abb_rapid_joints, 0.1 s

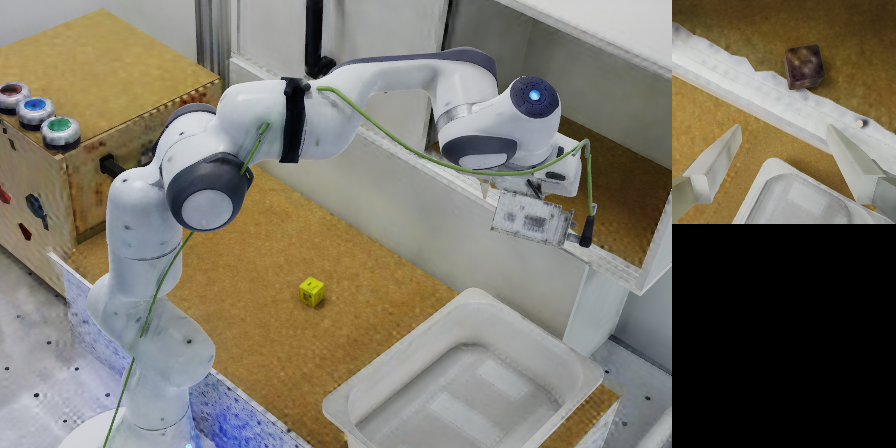R joints 1 3 -37 -96 27 109 -23, 564 -281 284, 42 22 -88, 46 -89 0, 79. Camera -619 -909 1284, 58 50 -64, 69 -72 6
MoveAbsJ [1.3,2.6,-36.9,-95.5,27.1,108.6,-23.2], vmax, fine, tool0;
g_MoveTo 79.2;

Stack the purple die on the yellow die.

MoveAbsJ [0.6,10.0,-37.0,-88.7,30.4,107.7,-22.3], vmax, fine, tool0;
g_MoveTo 79.6;
